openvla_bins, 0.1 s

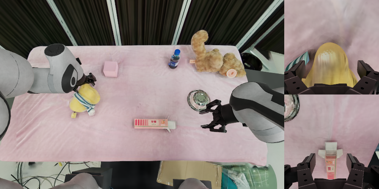R 276 111 686, -51 32 80, -2 93 -38, 52. L -314 -38 848, -1 38 93, 90 -41 17, 85. Camera 825, 1 -37 -93

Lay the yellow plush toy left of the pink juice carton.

128 128 128 128 128 128 155 128 128 128 128 128 128 255
